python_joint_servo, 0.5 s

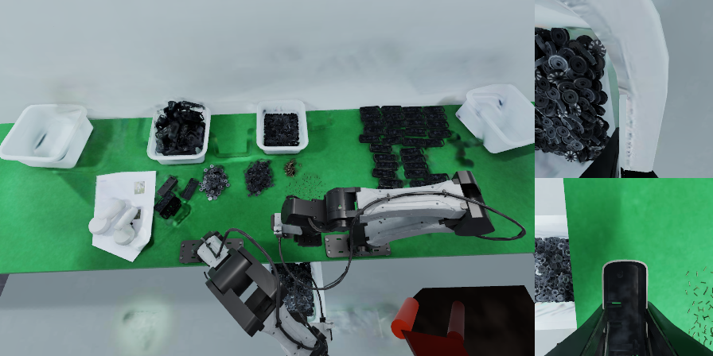R joints 85 55 39 -55 2 -5, 23 -34 87, 6 31 -95, 100 -1 6, 30. L joints -135 125 71 -45 -8 -47, -215 -17 -69, 20 1 -98, -98 -3 -20, 2. Camera -184 41 838, 46 0 -89, -3 -100 -2
right.servo_j([1.480, 0.968, 0.672, -0.959, 0.035, -0.088])
right.gripper.move(0.030)
left.servo_j([-2.360, 2.176, 1.238, -0.788, -0.133, -0.826])
left.gripper.move(0.002)

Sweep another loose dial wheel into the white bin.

right.servo_j([0.797, 1.016, 0.845, -1.220, -0.299, -0.748])
right.gripper.move(0.025)
left.gripper.move(0.000)
